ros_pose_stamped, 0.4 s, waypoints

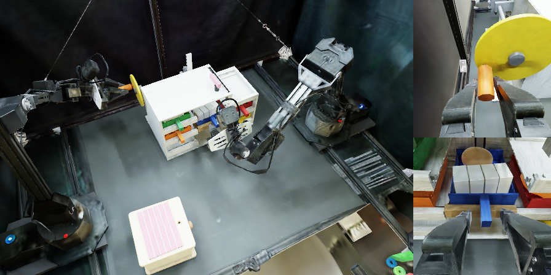R 105 -69 121, 94 2 -35, 4 -100 4, 36. L 358 171 162, 7 -94 -33, -100 -6 -4, 20. Camera -447 227 889, 54 -25 -80, -43 -90 0
right_pose: {position: {x: 0.1047, y: -0.0689, z: 0.1209}, orientation: {x: 0.820, y: 0.029, z: 0.572, w: 0.005}}
right_gripper: {position: 0.0356}
left_pose: {position: {x: 0.3583, y: 0.1712, z: 0.1619}, orientation: {x: 0.587, y: -0.568, z: 0.431, w: 0.383}}
left_gripper: {position: 0.0201}

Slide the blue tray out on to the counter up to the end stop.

right_pose: {position: {x: 0.1060, y: -0.0639, z: 0.1501}, orientation: {x: 0.819, y: 0.023, z: 0.573, w: -0.001}}
right_gripper: {position: 0.0345}
left_pose: {position: {x: 0.3150, y: 0.1703, z: 0.1305}, orientation: {x: 0.594, y: -0.566, z: 0.417, w: 0.390}}
left_gripper: {position: 0.0134}
